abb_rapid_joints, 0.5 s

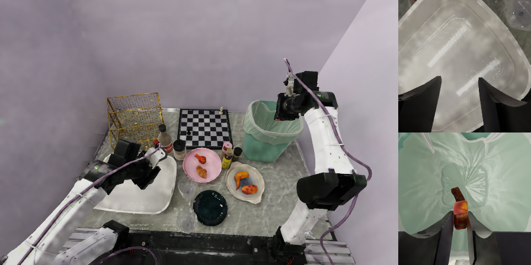R joints -2 108 124 -64 1 1, 461 -316 291, 68 -4 -74, -5 -100 0, 17. L joints -19 56 53 -53 9 26, 218 220 165, 48 -33 -81, -70 -70 -13, 51. Camera -75 20 809, 63 1 -77, 4 -100 3
T_ROB_R: MoveAbsJ [-1.6,108.4,124.5,-63.9,0.9,1.3], vmax, fine, tool0;
T_ROB_R: g_MoveTo 17.0;
T_ROB_L: MoveAbsJ [-18.7,56.4,53.4,-52.8,8.6,25.6], vmax, fine, tool0;
T_ROB_L: g_MoveTo 50.9;

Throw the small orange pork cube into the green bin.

T_ROB_R: MoveAbsJ [-2.4,110.1,124.3,-60.9,-0.5,0.1], vmax, fine, tool0;
T_ROB_R: g_MoveTo 46.1;
T_ROB_L: g_MoveTo 51.1;
